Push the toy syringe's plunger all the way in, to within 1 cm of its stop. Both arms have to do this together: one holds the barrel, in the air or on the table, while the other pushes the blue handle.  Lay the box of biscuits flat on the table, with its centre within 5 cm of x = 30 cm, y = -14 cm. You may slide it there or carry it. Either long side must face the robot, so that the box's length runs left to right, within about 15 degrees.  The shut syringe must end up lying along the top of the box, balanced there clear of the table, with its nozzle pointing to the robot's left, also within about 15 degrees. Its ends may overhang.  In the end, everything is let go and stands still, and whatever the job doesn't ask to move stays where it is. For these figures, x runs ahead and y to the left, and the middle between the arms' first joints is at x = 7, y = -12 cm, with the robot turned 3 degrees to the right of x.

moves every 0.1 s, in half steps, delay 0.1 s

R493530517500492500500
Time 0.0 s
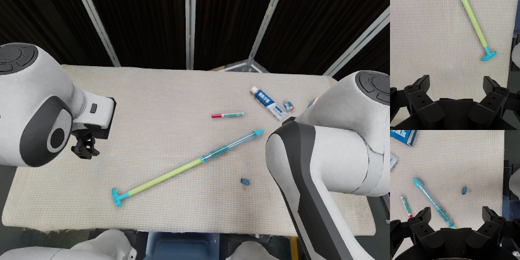C568 R562642291497600498487497401085e550555176 L436642303498600499490499400085e426555186

R487560531500482500500
R476604553502468499490
R466640567500460500490
R459664575498454499487
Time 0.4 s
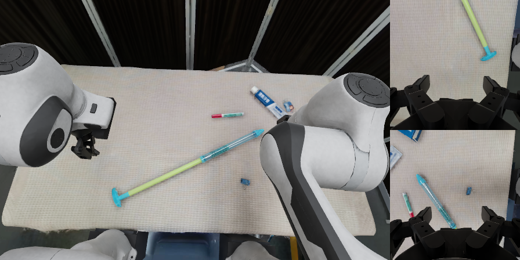C568 R560650297498600501497501400075e552552184 L436642303498600499490499400085e426555186

R458674579496452499495
R459674582496450499490
R460674584497450497494
R464668585497452497490
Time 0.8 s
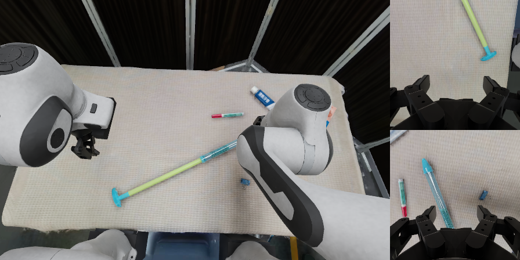C568 R554677309499600501524502403063e554548211 L436642303498600499490499400085e426555186

R466662588497454497495
R470636579497460497493
R476616568497466497500
R483576549498476499500
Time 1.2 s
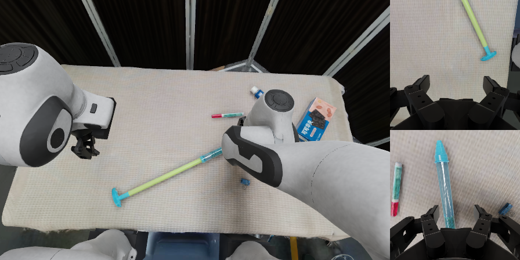C568 R550695318500600500540500409056e553550233 L436642303498600499490499400085e426555186

R490544533498486499500
R494520519500492500500
R497508512502494501500
R496504507
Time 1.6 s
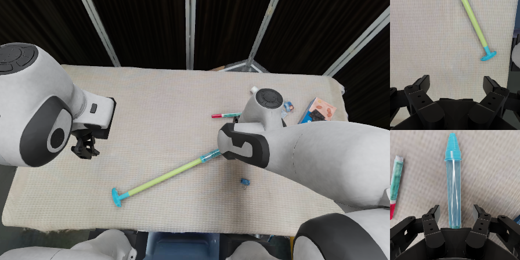C568 R549698321500600500543500410056e552553241 L436642303498600499490499400085e426555186

R497506503
R495506503
R498508501
R498506501
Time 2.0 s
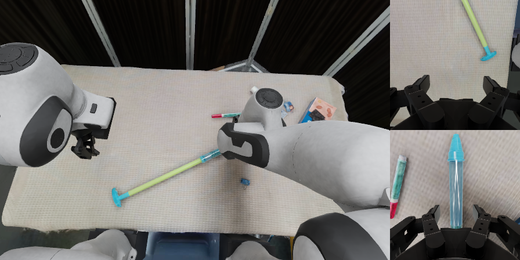C568 R549698321500600500545500411056e552553241 L436642303498600499490499400085e426555186

R498506499
hold
hold
hold
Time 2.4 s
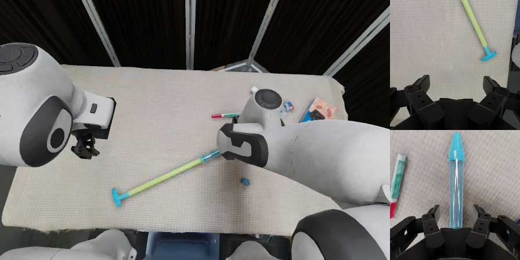C568 R549699321500600500545500411056e552553242 L436642303498600499490499400085e426555186

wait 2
R501524502 L492514498500498500495
R506550502 L487528496498496499495
R506566502 L475548493498492499488
R508572500 L465566490498490499492
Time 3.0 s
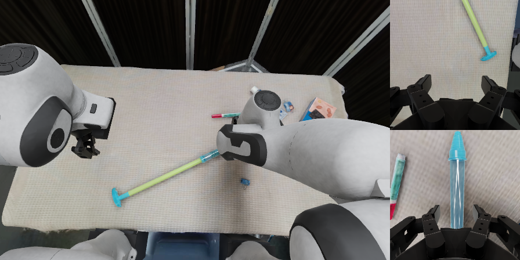C568 R549703321500600501545501411056e552555245 L435643303498600499491499400078e426555187

R508554502498500499460 L458582488498488499485
R509530505498500499460 L455590484498488499491
R508512507500500500460 L451594483498488501483
R508500507500500500460 L449596483498488501490
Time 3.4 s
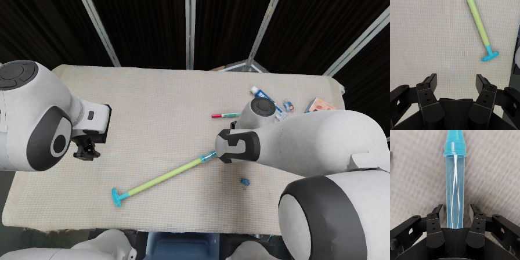C568 R549710321500600500545500411031e552558251 L429656301500600498499498400056e427553190

R507496504500500500465 L449596483496488501483
R508498502500500500474 L449594483496488501491
R508490500500506500475 L449594483496488501483
R507482498500512500475 L451594483496488501491
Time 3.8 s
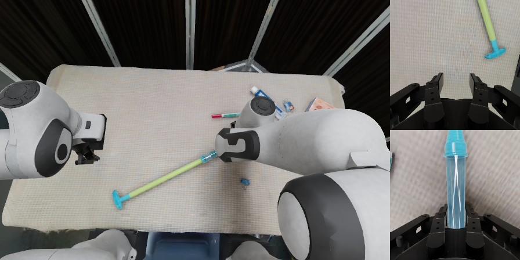C568 R549710322500600500545500411025e552558252 L423668300501600496505496400041e428551196

R505478497500522500475 L451596483496488501483
R503476497498530499490 L451596483495490503490
R498480493498534499490 L451592483495490503484
R495484490498536499490 L453590484495492503492
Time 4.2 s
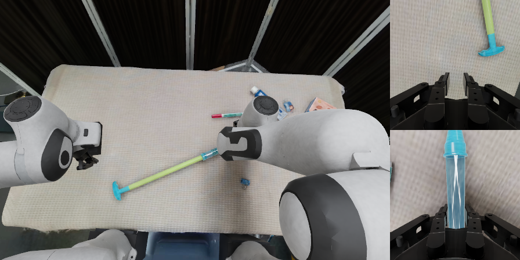C568 R551709323499600501536501407025e552558251 L416680298502600495512495401022e428549206

R493492488498532499490 L458580486496492501488
R491496487496528499490 L462572487496494501494
R491502487496524499490 L468558488496496501492
R491508487496520499490 L472548490
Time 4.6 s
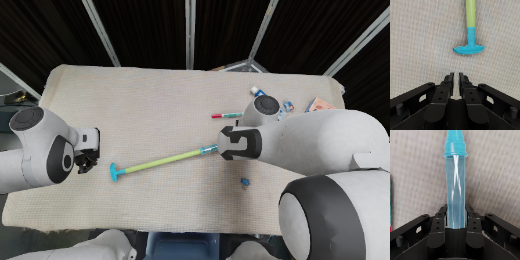C568 R551709323500600501524501403025e552558251 L411690296502600494518493402008e426547217

R491508487496514499490 L479532492
R491506487498510499490 L487520494
R493502489498508499490 L490510497
R492500491498508499490 L492504498
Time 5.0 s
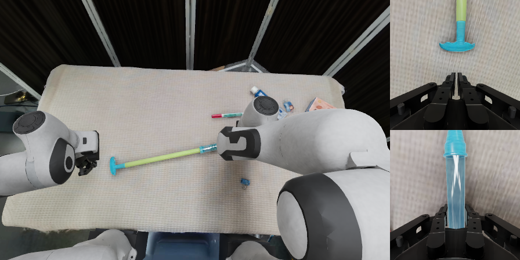C568 R551710322500600500521500402025e552558252 L410694296502600493519492402006e426547222

R492500493498506499490 L492502498
R492500493498506499490 L492502498
R492500491 L492502498
R494500492 L494502498
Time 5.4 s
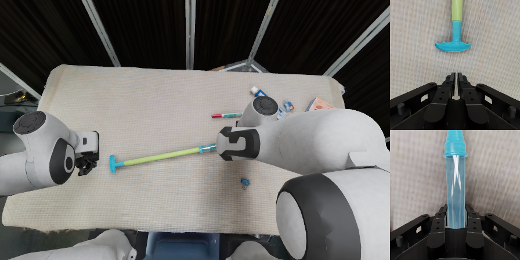C568 R550710322500600500519500402025e551558252 L409694296502600493518492402006e426547223

R498500493 L496502499
R501498496
R503498497
R502498499
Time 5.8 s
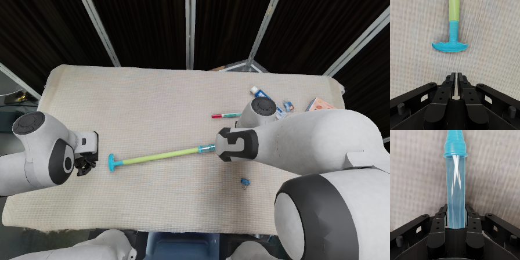C568 R550710321500600500518500402025e551558251 L409694295502600492517492402006e425547223

hold
hold
hold
hold
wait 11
